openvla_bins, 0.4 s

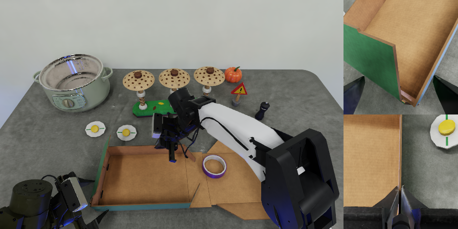R -46 104 635, -58 52 62, -3 -78 62, 2. L -201 224 526, 44 4 90, 54 79 -30, 84. Camera 605, 0 -65 -76

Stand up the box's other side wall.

128 128 128 128 127 128 0 132 124 121 155 91 159 238
